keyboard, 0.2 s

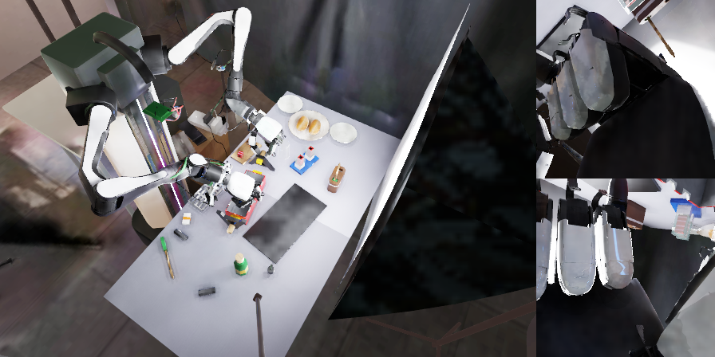R -92 1086 660, 17 86 48, -94 -1 35, 98, tips 26 133 73, 28 4 81, 22 74 4, 40 70 -7, 51 71 -24. L -21 1076 846, -27 64 -72, 93 -1 -36, 19, tips 36 -92 81, 36 -45 82, 20 -70 21, 33 -71 6, 48 -69 -7. Camera 1161, 0 83 56, 100 0 0

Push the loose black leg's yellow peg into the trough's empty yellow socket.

R> d4 f12 w2 e1 L> x18
